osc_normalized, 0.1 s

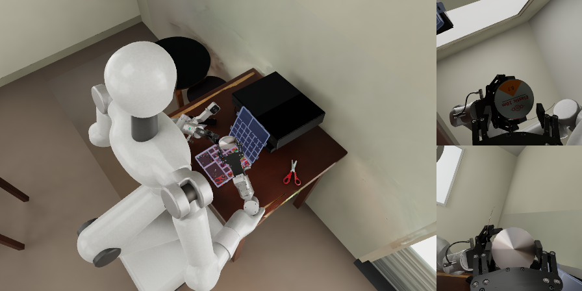R 277 -64 238, 18 85 50, 88 -36 31, 66. L 272 -24 223, 20 -89 42, -40 32 86, 71. Camera -122 -534 1284, 30 41 -86, 80 -60 0

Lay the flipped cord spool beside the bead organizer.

[0.000, 0.000, 0.000, 0.000, 0.000, 0.000, -0.45, -0.003, -0.016, 0.003, 0.000, 0.000, 0.000, -1.00]
